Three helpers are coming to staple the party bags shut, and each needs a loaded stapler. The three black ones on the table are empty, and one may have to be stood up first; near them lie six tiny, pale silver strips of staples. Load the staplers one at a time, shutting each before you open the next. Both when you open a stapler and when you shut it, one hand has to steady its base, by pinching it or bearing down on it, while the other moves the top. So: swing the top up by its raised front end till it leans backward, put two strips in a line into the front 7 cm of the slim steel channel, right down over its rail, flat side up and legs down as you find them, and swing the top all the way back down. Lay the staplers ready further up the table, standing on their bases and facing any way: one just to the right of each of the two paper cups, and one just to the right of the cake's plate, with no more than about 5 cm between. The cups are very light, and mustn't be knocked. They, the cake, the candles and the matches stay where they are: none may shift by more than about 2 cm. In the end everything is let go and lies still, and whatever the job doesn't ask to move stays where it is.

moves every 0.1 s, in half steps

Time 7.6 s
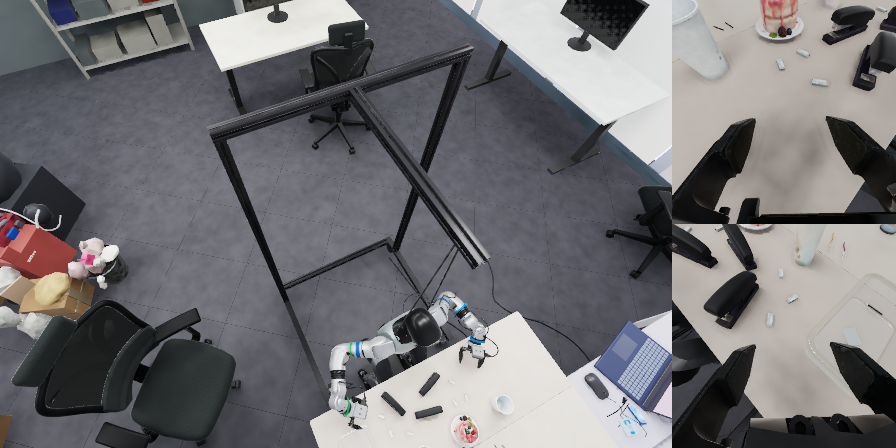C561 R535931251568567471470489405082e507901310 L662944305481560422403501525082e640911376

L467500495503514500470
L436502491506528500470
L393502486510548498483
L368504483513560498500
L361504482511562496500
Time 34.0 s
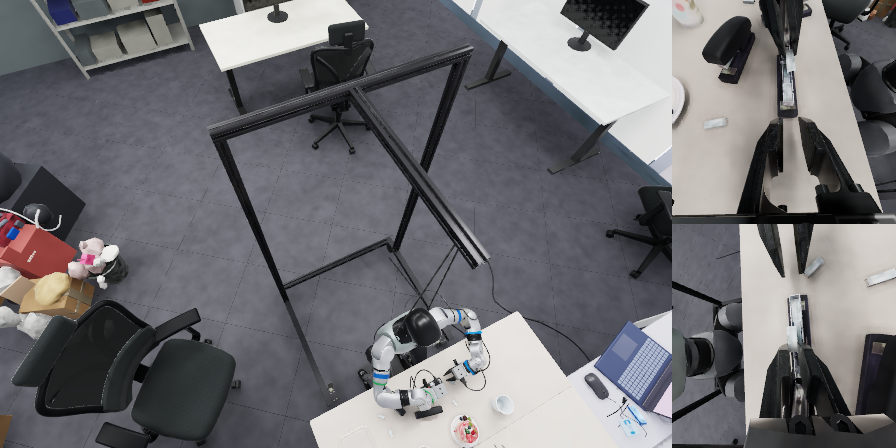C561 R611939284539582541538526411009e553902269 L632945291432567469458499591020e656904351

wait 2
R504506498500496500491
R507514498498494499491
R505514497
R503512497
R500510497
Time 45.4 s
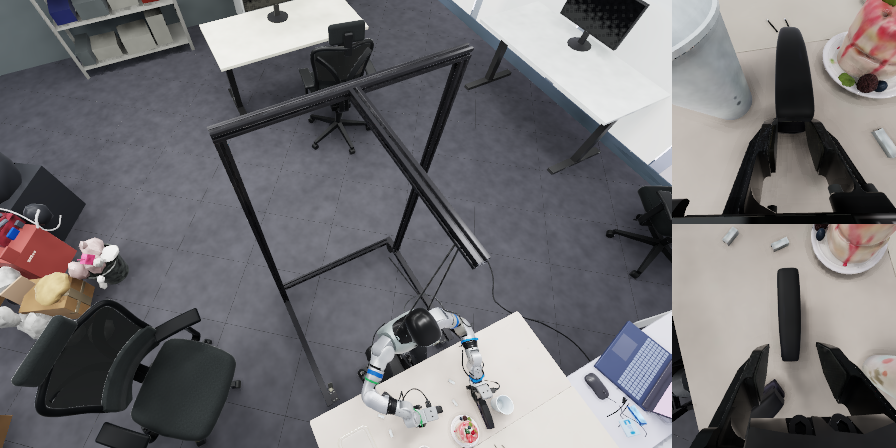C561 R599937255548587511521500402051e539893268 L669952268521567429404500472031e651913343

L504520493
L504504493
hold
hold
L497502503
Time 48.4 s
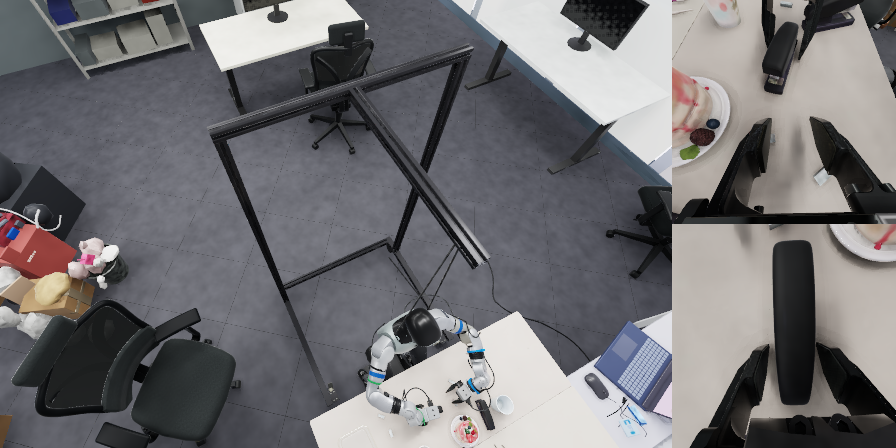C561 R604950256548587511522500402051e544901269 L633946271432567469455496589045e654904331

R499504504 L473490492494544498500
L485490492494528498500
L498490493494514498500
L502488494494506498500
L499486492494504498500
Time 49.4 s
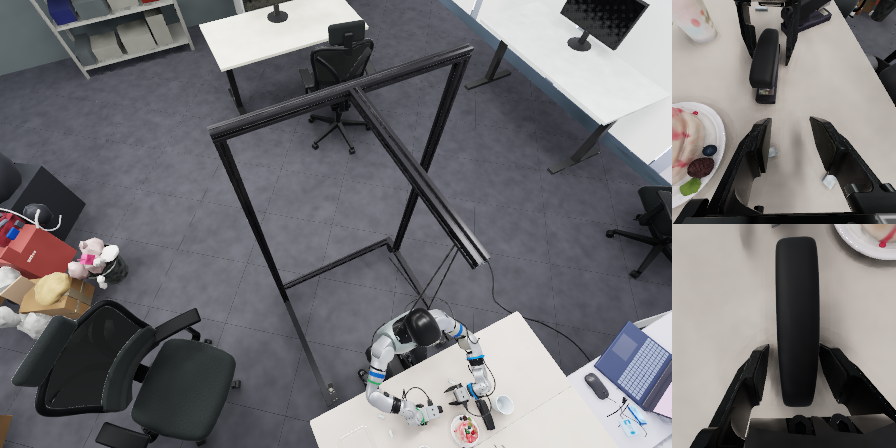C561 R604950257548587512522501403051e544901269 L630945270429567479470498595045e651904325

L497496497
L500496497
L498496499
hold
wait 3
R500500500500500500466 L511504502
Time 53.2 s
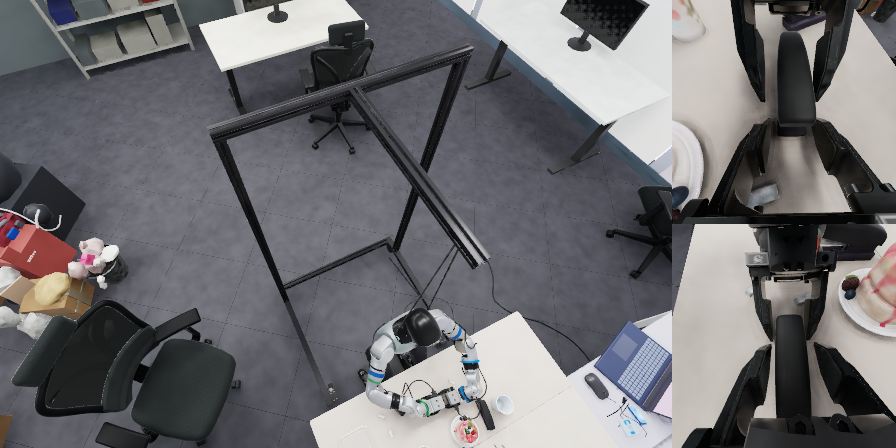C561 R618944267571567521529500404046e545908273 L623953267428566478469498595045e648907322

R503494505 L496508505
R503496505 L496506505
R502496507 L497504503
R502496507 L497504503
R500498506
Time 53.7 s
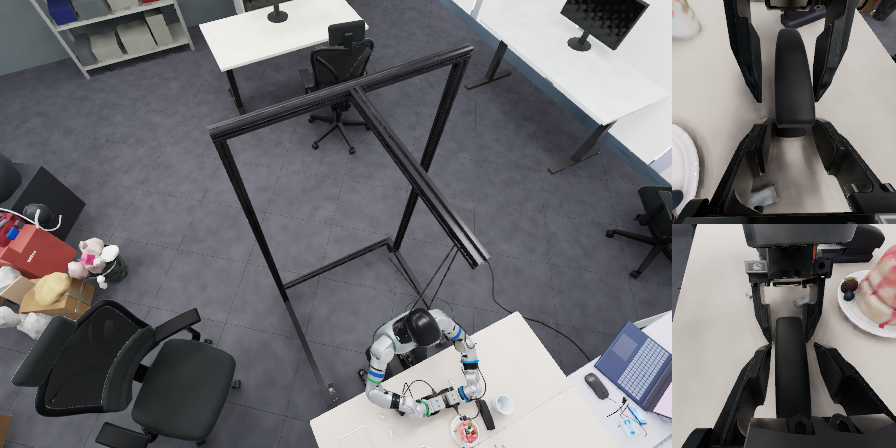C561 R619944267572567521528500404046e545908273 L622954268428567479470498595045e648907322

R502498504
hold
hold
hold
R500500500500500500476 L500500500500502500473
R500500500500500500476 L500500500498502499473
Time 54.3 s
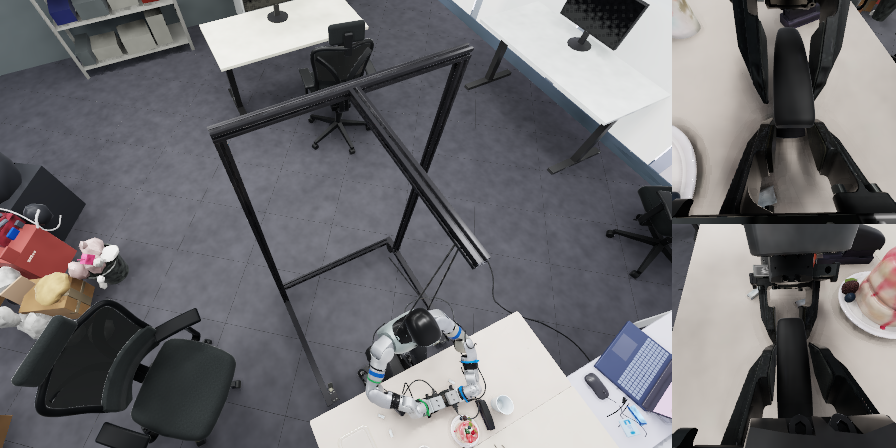C561 R619944268572566522529501404031e545908273 L622954267428566479470498595032e648907321

R500500500500500500487 L503502500498500499485
L501502498501500498488
R495480496501500496500 L502502501501500498488
R490460494502500491500 L502502501501500498488
R481446491503500487506
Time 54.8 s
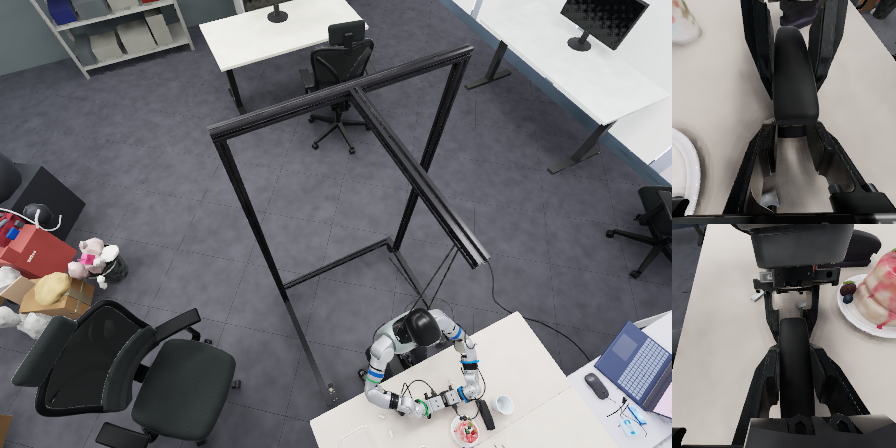C561 R617941268573564523529502404027e543907273 L621953267428566478471500596031e647907321

R477440490503500484500 L507504501
R471444488503500484500 L507504501
R467448487503500484500 L506502500
R462456485503500484500
R458460484502500483500
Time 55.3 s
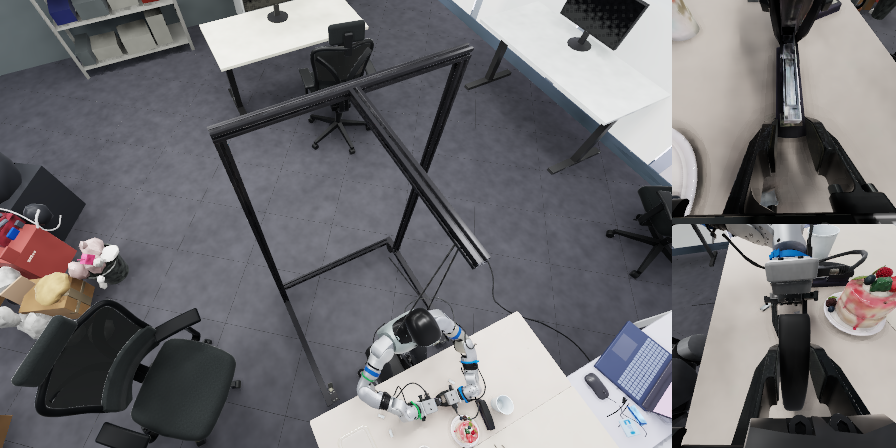C561 R610931266580555525529502404027e534904274 L622954267428567479471499596031e647907321

R453468480502500483500
R452472479503498484500
R449480476502500486500
R446486477502500486500
R446496477500502484500
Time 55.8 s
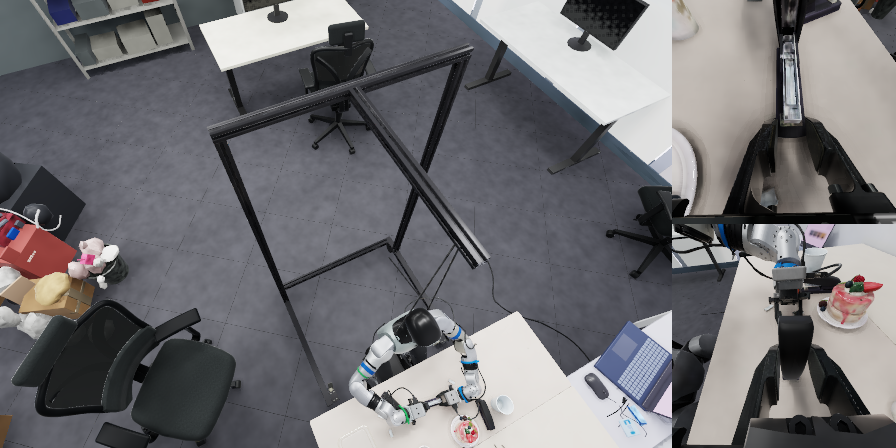C561 R599927262585544527529502404027e526903279 L622954267428567480471498596031e647907321

R446502477502502486500
R450510475501502487500
R456514477501502490500
R463514481501502493500
R473510485
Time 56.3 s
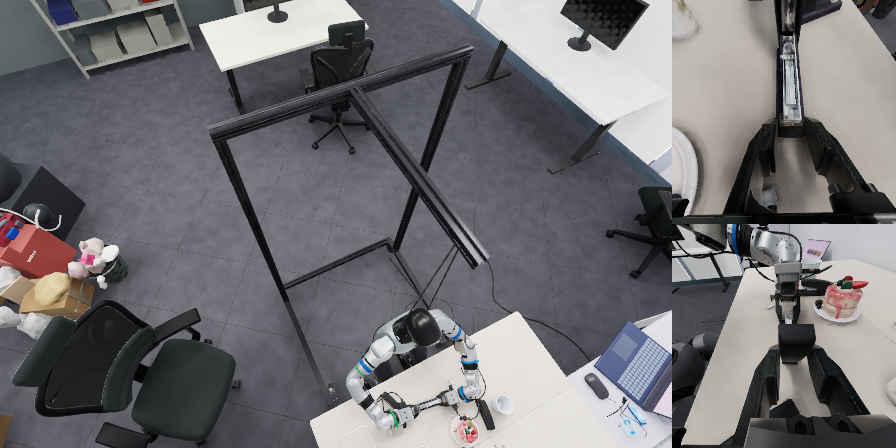C561 R591929260589535528530501405026e523906282 L622954267429567479471499596031e647907321

R478512489500502497500
R479514490
R478516489500502497500
R478518489
R478518489500502500500
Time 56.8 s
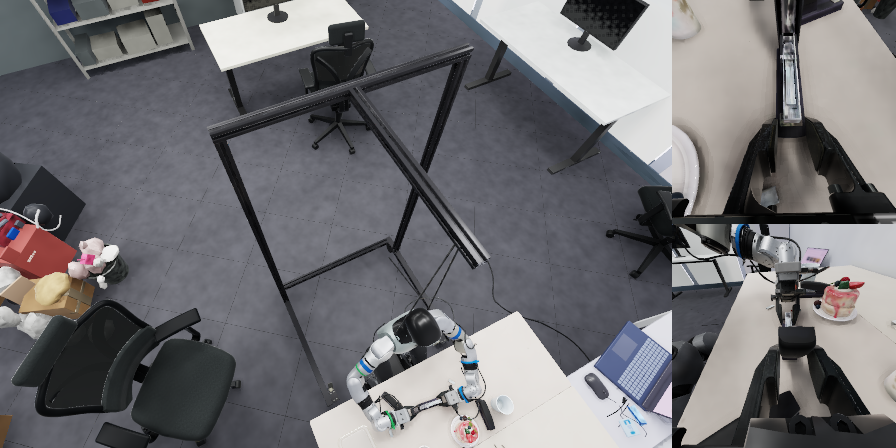C561 R589931258591530529530501405027e524907283 L622954267429567479470499595031e647907321

R477520490
R480518493500502503500
R484514494
R487510497
R488510495
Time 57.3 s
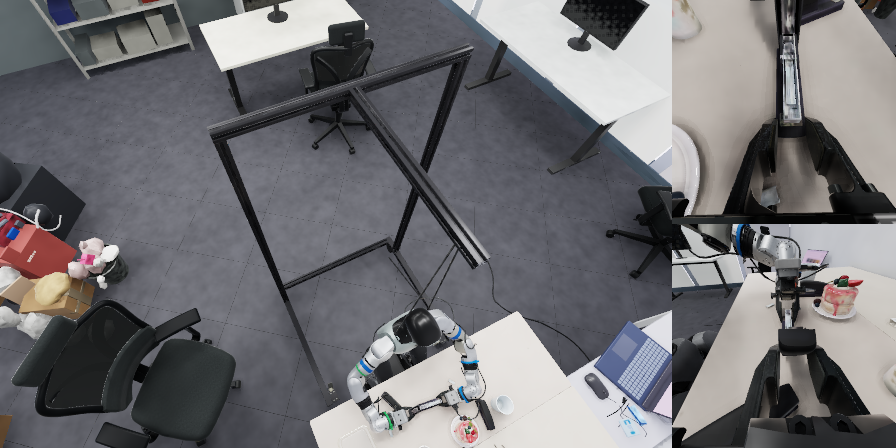C561 R587932258591529529530500405026e524908283 L622954267429567478470499595030e647907321

R490508496
R490508496
R491508498
R494506498
R494504498
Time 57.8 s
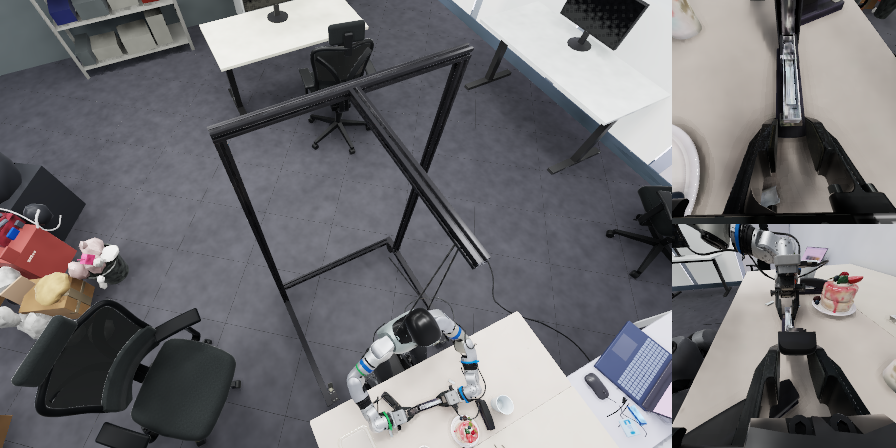C561 R586933258591531528530501405027e524908283 L622954267429567478470499595030e647907321

R497502497
hold
hold
hold
hold
R500498500501502498518 L500500500500500500516
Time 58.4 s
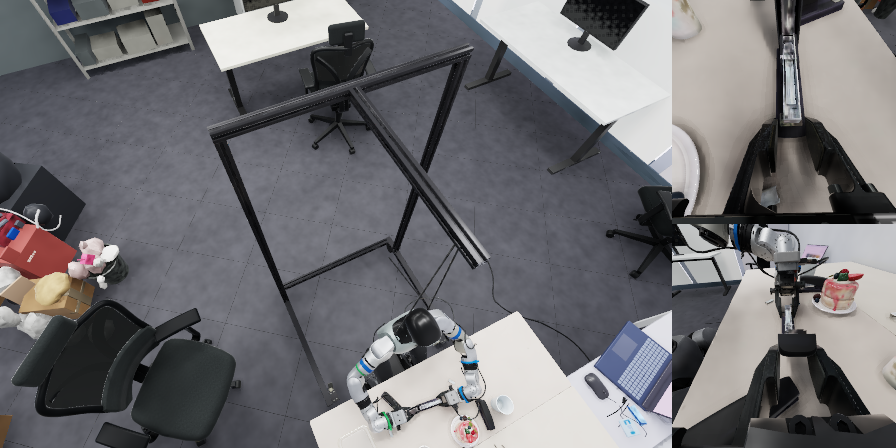C561 R585934257591532528529501404030e524908283 L622954267429567478470499595032e647907321

R500498500501502498518 L500500500500500500516
R505496504500498497511 L497498500499500502511
R508496507 L496498499
R506496505 L494500498
R505496504 L496500499
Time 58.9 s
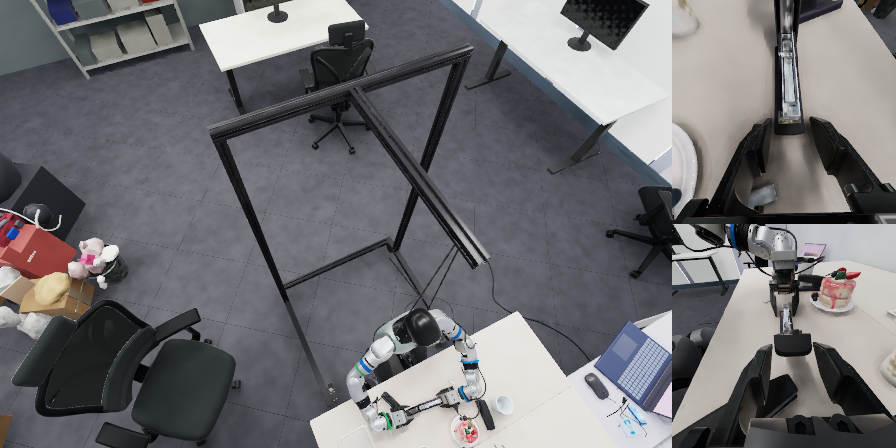C561 R585934257591532527528501404044e523908284 L623954268429567479470498595045e648907322

R503498503
R487480497 L510484504
R468464491 L522468508
R448456486499508507500 L537460519501516490500
R438460486497514516500 L540456524502532483500
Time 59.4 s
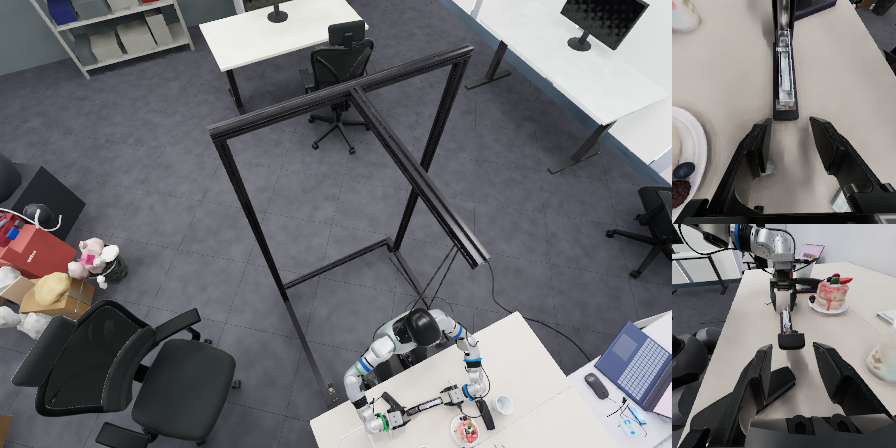C561 R579928256590535525527501404044e519902285 L628950270431570483473498596045e650904323

R434482490494528534500 L543470530502548470500
R436500494490540547500 L548486539503552463500
R436516497492546557500 L550494543502556459500
R441520494494548556500 L548494545497558458500
R440530490497548556500 L551494542493556459500
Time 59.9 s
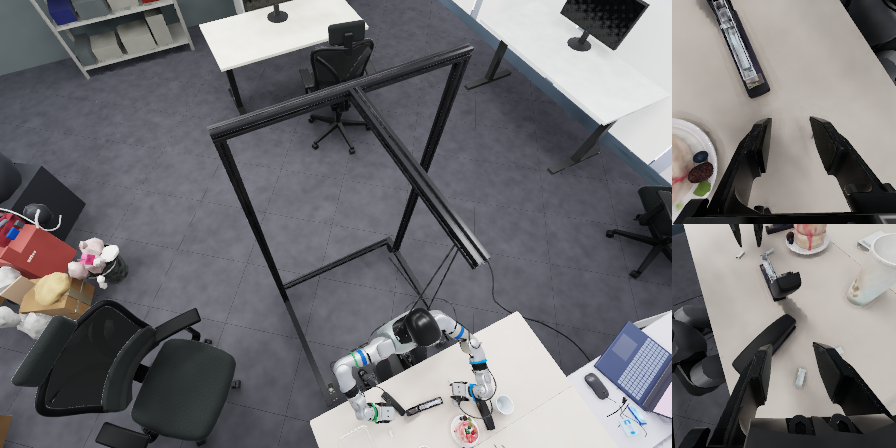C561 R563933256571570499494504400044e510882291 L638947278450586507511499599045e651897320

R440536487498548557500 L548492539490558460500
R442540484501544554500 L540492533489552464500e519458511
R440546487506542551500 L536494529488548468500e519454514
R453552493510532538500 L516508524493534481500
R467556495509524526500 L497520519495522490500
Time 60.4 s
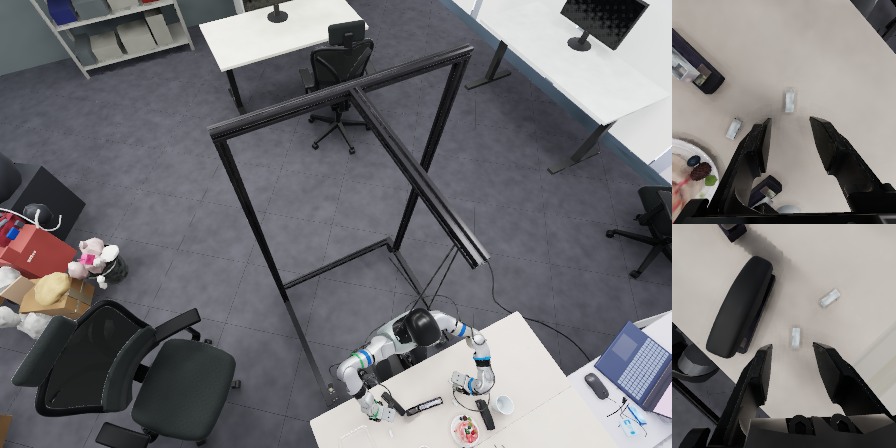C561 R554942256538591488469500405044e515871288 L645947285475596514543498590045e655891323

R478538494504518511500 L499514507497512495500
R492516488498514499500 L503506503498504496500
R500496482493506496500
R491500489 L503498497
R488502492 L504496498
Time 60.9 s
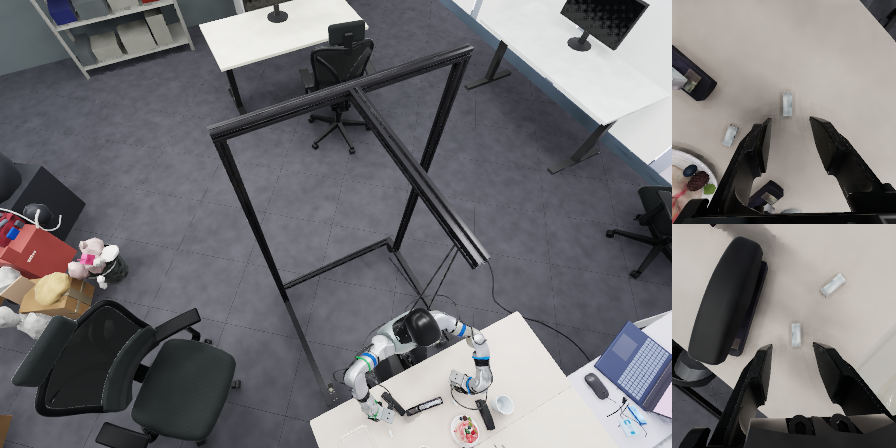C561 R553945255537592486463501407044e521866283 L645948285477596514545498589045e655891323

R487504494 L503496500
R488504495 L503496500
R491502498
R496502499
hold
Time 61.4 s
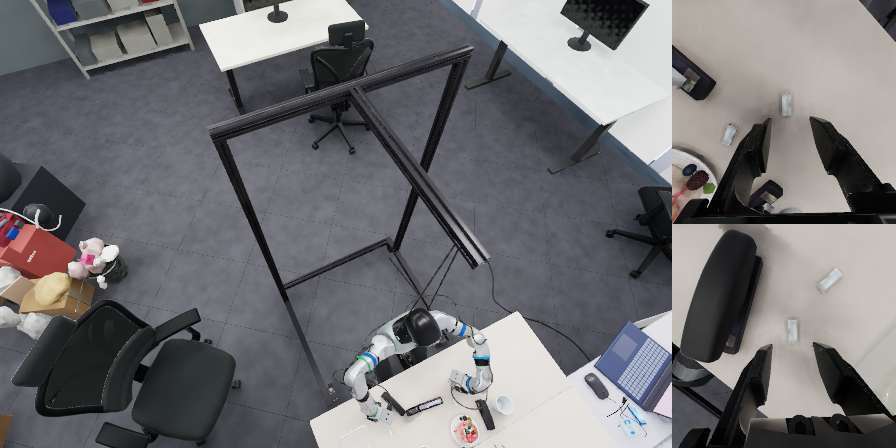C561 R552946255536592485462500407044e521866283 L645948285477596514545498589045e655891323

hold
hold
hold
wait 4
R505514497500498500480 L492514501499502502480
R512528492500498500480 L485528502499502502480
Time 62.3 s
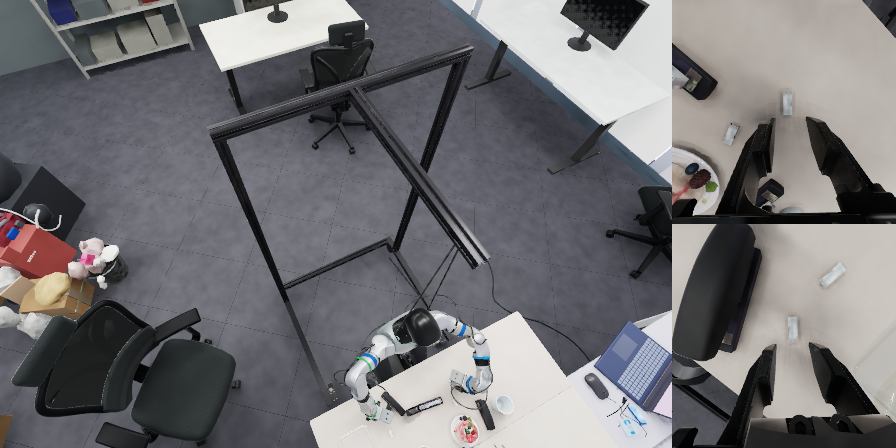C561 R551948255534593487464500407030e522866282 L645949285477597513546499589032e655891323

R518526489500498497490 L486534504500502500489
R520514483495502493500 L490532505
R512504486497504495500e496512499 L496520505
R507500492 L499512504
L499508504
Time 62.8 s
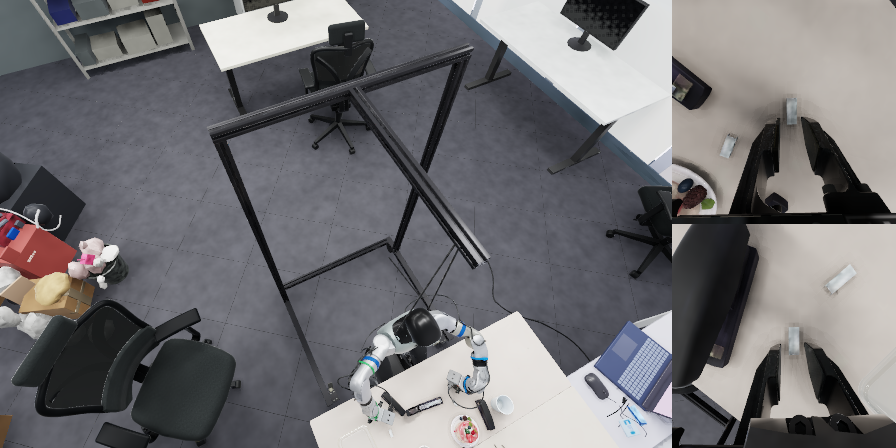C561 R554951253536592486464500407025e526869278 L643952285478597513547499588026e655893323

L499508504
L499506504
R494500500 L499506504
L499506504
L499504502
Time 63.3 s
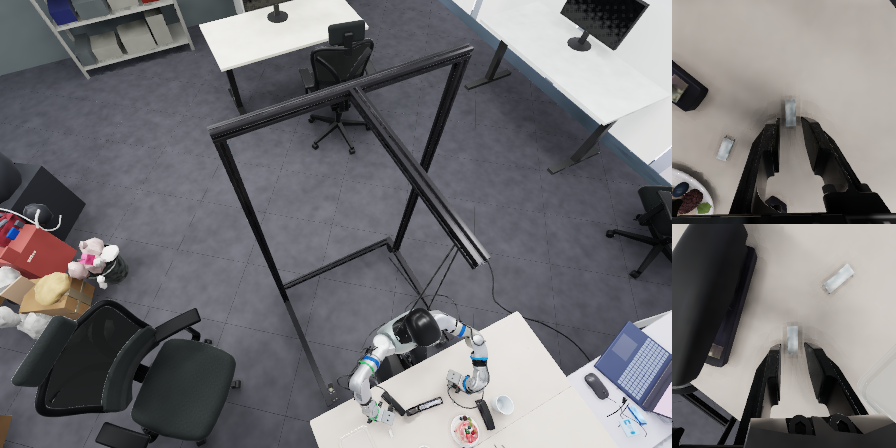C561 R553951253535592486463500407025e526869279 L643953286477597513547499588026e655893323

hold
hold
hold
hold
R501498498500500500475 L500500500500500500474
R501498498500500500475 L500500500500500500474
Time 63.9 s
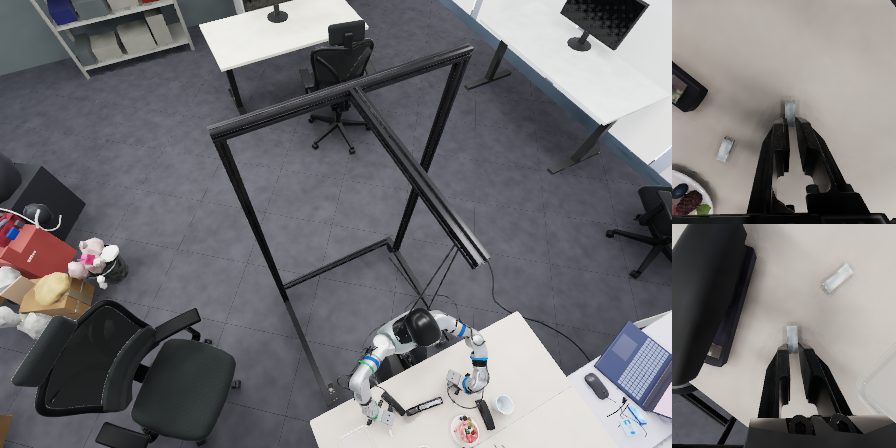C561 R553951253535593486463499407010e526869279 L643953286477597513547499588010e655893323

R502500501500500500489 L500500500500500500489
R502500501500500500491 L500500500500500500491
R502500501500500500491 L500500500500500500492
R502500501501500498491 L500500500500500500492
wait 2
R500492500 L489476491496490499491
R500484500 L480452480491480498492
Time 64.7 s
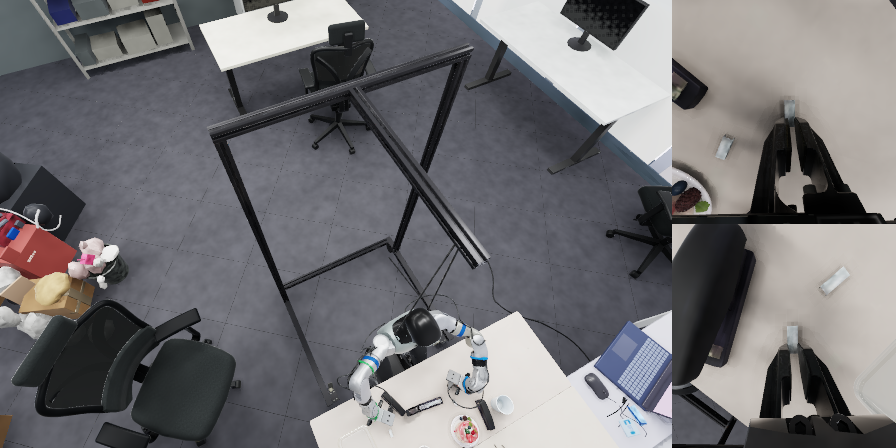C561 R554950252536592485463499407009e525869279 L643952285479597512544498590009e655893323

R500478503498498496491 L454434455480456493492
R498478506497498492491 L433428434471436488491
R499484507496498489491e462510528 L424442426469424481491
R502490507496496489491 L427454425470420479491
R506490502496494489491 L439472433474422478491
